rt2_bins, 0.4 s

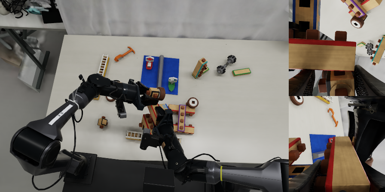R 193 0 254, 83 34 -44, 50 -9 86, 43. L 259 25 256, 11 -88 -46, 82 34 -46, 51. Camera -38 35 950, 39 3 -92, 11 -99 2

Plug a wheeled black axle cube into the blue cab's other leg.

0 128 128 128 128 128 128 255 130 125 134 145 131 119 125
